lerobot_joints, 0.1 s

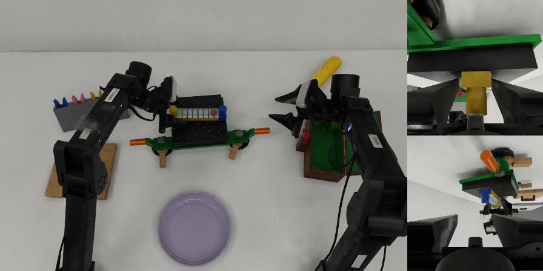R joints -5 109 90 -38 -58 -55, 457 -203 151, 35 83 -44, -92 39 0, 54. L joints -13 138 124 -59 47 69, 482 60 76, 3 -76 -65, 100 2 2, 51. Camera -18 -20 885, 47 2 -88, 1 -100 -2
{"right_j1.pos": -5.0, "right_j2.pos": 109.4, "right_j3.pos": 89.5, "right_j4.pos": -38.0, "right_j5.pos": -58.3, "right_j6.pos": -55.4, "right_grip.pos": 61, "left_j1.pos": -12.9, "left_j2.pos": 138.0, "left_j3.pos": 124.1, "left_j4.pos": -58.7, "left_j5.pos": 47.3, "left_j6.pos": 69.5, "left_grip.pos": 57}

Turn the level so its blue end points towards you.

{"right_j1.pos": -5.0, "right_j2.pos": 109.4, "right_j3.pos": 89.5, "right_j4.pos": -38.0, "right_j5.pos": -58.3, "right_j6.pos": -55.4, "right_grip.pos": 61, "left_j1.pos": -12.9, "left_j2.pos": 138.2, "left_j3.pos": 124.6, "left_j4.pos": -60.0, "left_j5.pos": 48.3, "left_j6.pos": 69.7, "left_grip.pos": 61}
